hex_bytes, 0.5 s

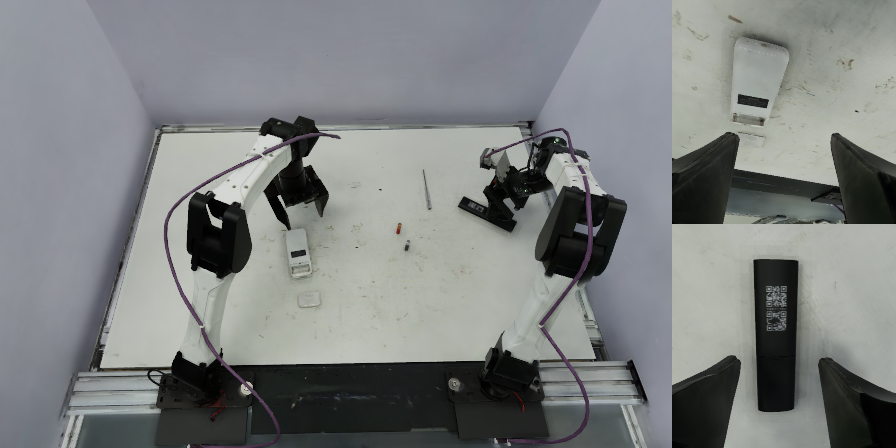R 397 894 607, -47 82 33, 55 -1 83, 64. L -93 848 543, 1 100 0, 90 0 44, 80. Camera 950, -1 85 52, 100 2 0

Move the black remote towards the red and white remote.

7978088B18008008004A88008008008008008001E1
